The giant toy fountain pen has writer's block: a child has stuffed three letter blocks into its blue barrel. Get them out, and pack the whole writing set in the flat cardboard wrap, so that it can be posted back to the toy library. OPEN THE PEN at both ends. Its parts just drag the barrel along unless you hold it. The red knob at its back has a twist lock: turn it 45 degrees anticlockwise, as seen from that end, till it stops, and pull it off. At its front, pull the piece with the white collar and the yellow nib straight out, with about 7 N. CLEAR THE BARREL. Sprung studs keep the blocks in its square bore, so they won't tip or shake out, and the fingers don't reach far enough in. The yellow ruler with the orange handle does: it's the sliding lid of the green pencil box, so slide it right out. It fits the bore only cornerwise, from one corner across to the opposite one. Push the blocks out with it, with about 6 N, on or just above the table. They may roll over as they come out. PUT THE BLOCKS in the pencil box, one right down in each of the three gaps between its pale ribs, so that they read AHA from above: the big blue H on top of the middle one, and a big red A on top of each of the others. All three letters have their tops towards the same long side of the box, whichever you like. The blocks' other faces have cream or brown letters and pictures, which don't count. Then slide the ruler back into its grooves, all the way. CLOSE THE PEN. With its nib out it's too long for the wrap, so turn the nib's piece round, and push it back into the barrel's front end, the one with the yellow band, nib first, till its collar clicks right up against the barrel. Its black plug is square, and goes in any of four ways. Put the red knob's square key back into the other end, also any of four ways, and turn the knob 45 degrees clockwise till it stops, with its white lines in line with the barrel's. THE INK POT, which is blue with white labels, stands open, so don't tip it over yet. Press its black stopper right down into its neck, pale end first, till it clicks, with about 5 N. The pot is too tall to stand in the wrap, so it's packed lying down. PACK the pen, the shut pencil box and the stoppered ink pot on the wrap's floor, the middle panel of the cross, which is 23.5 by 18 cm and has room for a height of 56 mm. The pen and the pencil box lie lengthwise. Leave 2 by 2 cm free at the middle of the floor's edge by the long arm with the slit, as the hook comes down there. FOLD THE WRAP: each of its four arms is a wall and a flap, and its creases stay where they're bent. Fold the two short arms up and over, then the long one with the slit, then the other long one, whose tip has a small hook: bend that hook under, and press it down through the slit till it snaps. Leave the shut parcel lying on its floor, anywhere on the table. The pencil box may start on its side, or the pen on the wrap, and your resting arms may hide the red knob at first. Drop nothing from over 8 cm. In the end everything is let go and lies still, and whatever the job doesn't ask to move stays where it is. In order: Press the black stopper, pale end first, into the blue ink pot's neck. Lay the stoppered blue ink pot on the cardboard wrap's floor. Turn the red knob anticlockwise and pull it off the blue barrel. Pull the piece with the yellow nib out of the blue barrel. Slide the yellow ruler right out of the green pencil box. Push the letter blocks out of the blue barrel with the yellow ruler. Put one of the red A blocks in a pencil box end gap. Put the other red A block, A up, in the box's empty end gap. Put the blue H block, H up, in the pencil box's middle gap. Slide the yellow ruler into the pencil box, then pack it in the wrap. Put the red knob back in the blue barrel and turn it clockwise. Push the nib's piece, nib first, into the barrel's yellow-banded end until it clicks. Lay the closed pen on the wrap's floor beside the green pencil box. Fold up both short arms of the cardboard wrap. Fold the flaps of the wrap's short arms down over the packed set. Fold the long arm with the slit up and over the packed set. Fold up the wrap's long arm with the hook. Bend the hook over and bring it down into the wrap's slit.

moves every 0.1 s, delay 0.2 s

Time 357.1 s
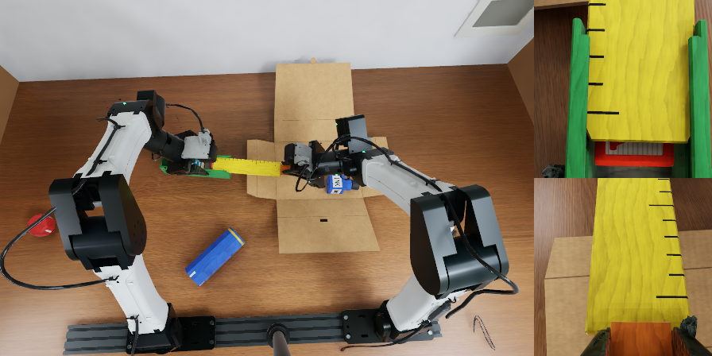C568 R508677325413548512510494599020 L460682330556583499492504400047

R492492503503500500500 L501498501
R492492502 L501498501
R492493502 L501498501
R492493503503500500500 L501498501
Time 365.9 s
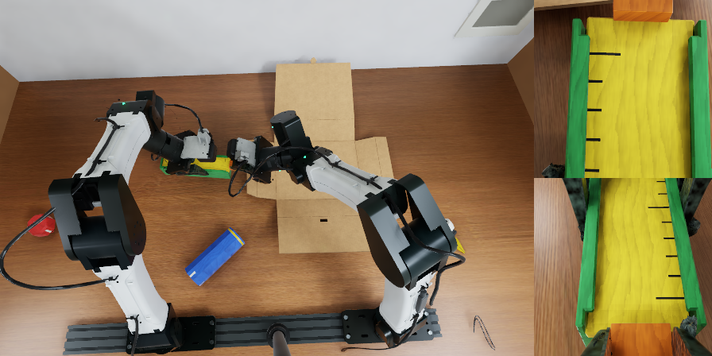C568 R476676328413548513510492599020 L460682330557582499493504400047

R495491500502499502500 L509496499500501497490
R495492500 L508497499500501497490
R497493501501499501500 L506497500500501498490
R500495502501500501500 L503498500500501499490
R501496502501500500500 L502499501
R501496502 L502499501
R500496502 L502499501
R500496502 L502499501
R500496502 L502499501
R500496502 L502499501
R501496502 L502499501
R500496502 L502499501
R500496502 L502499501
R500496502 L502499501
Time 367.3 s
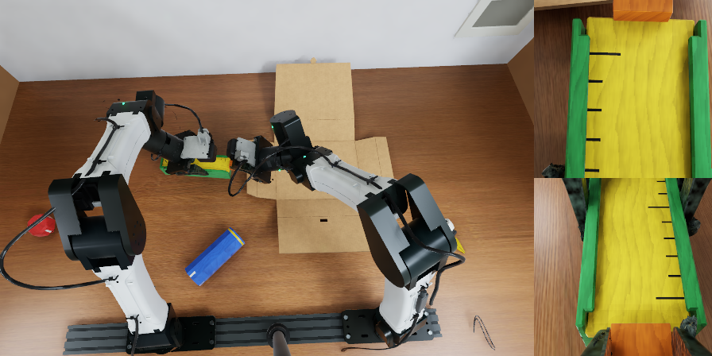C568 R476676328413548513510492599020 L460682330557582499493504400047

R500496502 L502499501
R500496502 L502499501
R500496502 L502499501
R500496502 L502499501
R500497501
R501497501
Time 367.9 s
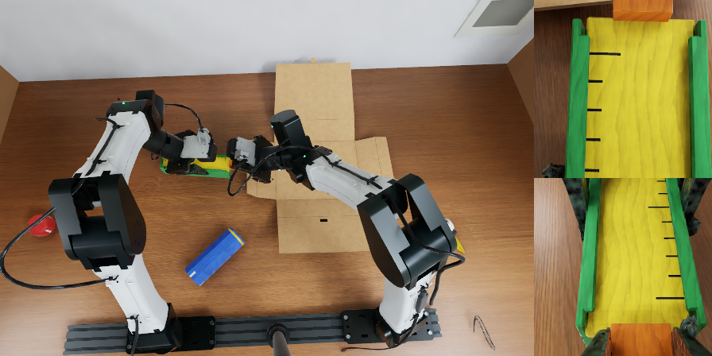C568 R476675328413548513510492599020 L459682330557582499493504400047

R501497501
R501497501
R500497501
R500497501
R500497501
R500497501
R500497501
R500497501501500501530
R500497501501500501530
R504503499499501500515 L498499501
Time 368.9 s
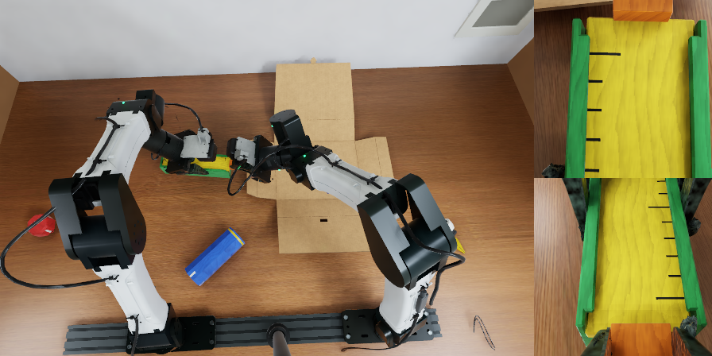C568 R475674329413547513510491599034 L460682330557582498492504400047

R508510498497502498500 L492498502501498502490
R508510498497502497500 L491498502501498502490
R509511499497503497500 L491498502501498502490
R525508496496502497500 L504485508505498503490
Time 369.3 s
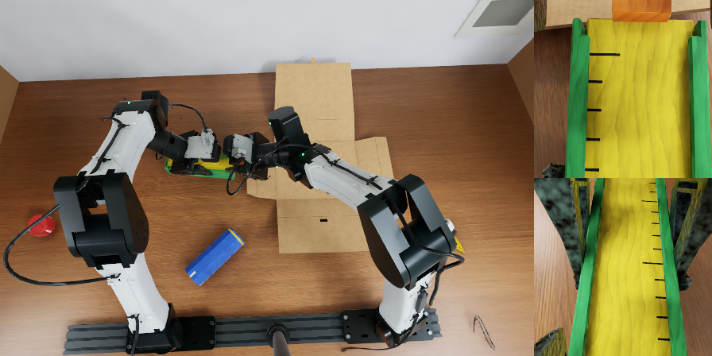C568 R474672329411544512508489599049 L462682329558581497491503400047

R542505492495502496500 L516472514508498503490
R556501489495505496500 L532475510505497503490
R566499489496509496500 L541481505502495502490
R567503486493516495500 L544484507501493502490
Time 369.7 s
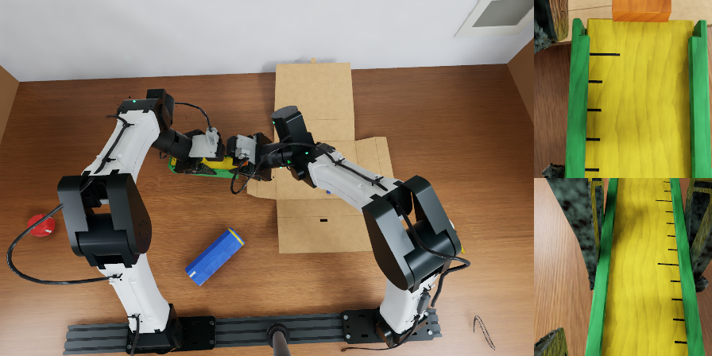C568 R480670328412545511508491599049 L469681330558581496489504401047

R567509484491523494500 L543484511501492502490
R568515482487528493507 L543483511501492501490
R569519483484532491507 L542482513502491501490
R571521484483534491506 L542486512501491502490
